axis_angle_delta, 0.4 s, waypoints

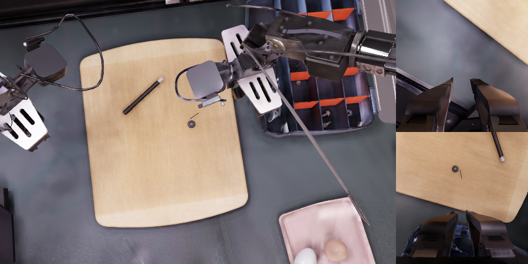R 206 -66 91, -8 27 -96, 96 28 0, 11. L 194 293 123, 0 0 -100, -82 -57 0, 21. Camera 14 24 888, 15 -2 -99, -14 -99 0

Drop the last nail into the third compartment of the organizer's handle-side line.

right position: -2.6 7.0 -0.5; rotation: 0.05 -0.02 1.00 13.6; gripper: 1.2
left position: 0.0 0.0 0.0; gripper: 2.2
